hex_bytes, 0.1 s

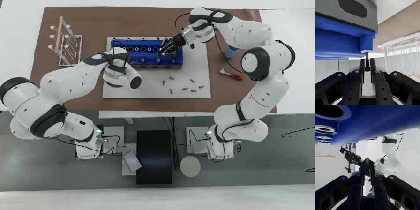R 10 997 620, -85 34 -41, 45 5 -89, 12. L -281 1025 607, -52 50 70, -81 -4 -58, 12. Camera 1149, 0 96 29, 100 0 0

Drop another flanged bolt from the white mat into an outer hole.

8067FE803800800800FFF8078018068017FE807FFF
